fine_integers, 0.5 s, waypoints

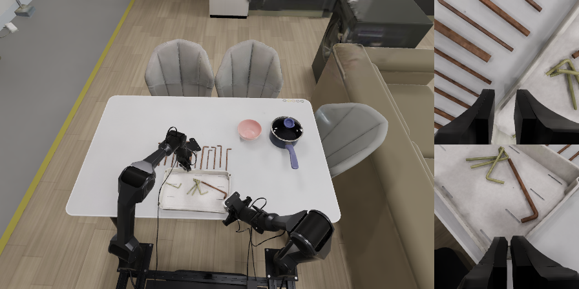R 203 -80 54, 48 50 -72, 72 -69 0, 2. L 398 135 63, 1 -2 -100, -87 -50 0, 19. Camera -140 -42 1045, 56 2 -83, 4 -100 0
20292,-7955,5351,-24558,-10531,-9861,193,39787,13503,6341,27083,-15606,357,1925

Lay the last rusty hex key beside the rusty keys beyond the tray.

20190,-8061,5177,-24630,-10571,-9728,252,34639,4994,6454,20278,-23280,406,1980
